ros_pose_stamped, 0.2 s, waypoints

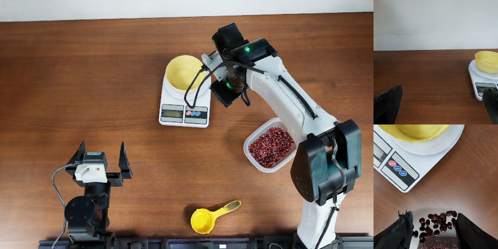R 403 -66 134, 15 9 -98, 64 -77 3, 42. L 244 245 185, 99 1 -13, 1 -100 0, 95. Camera 41 31 905, 34 2 -94, -1 -100 -2
right_pose: {position: {x: 0.4031, y: -0.0664, z: 0.1340}, orientation: {x: -0.935, y: -0.342, z: -0.089, w: 0.017}}
right_gripper: {position: 0.0419}
left_pose: {position: {x: 0.2438, y: 0.2455, z: 0.1850}, orientation: {x: -0.751, y: -0.001, z: -0.660, w: 0.003}}
left_gripper: {position: 0.0946}

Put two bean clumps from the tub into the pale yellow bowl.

right_pose: {position: {x: 0.4499, y: -0.0117, z: 0.1293}, orientation: {x: -0.938, y: -0.323, z: -0.123, w: 0.027}}
right_gripper: {position: 0.0372}
left_pose: {position: {x: 0.2438, y: 0.2455, z: 0.1852}, orientation: {x: -0.751, y: -0.001, z: -0.660, w: 0.003}}
